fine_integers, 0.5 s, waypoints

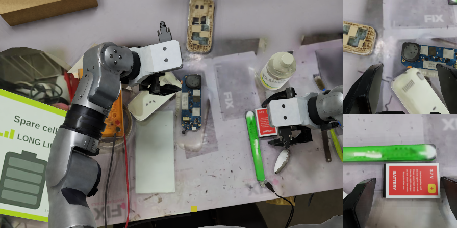R 223 -186 12, 0 58 -81, 100 -1 -1, 68. L 332 -19 63, -4 -68 -73, -100 4 2, 53. Camera 105 19 993, 16 -2 -99, -14 -99 0
22320,-18626,1181,-18764,-18519,-5987,6782,33204,-1908,6282,17421,-18105,6649,5344

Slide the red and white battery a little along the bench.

22302,-18498,1227,-18828,-18521,-5955,4634,33190,-1947,6328,17499,-18077,6571,5401
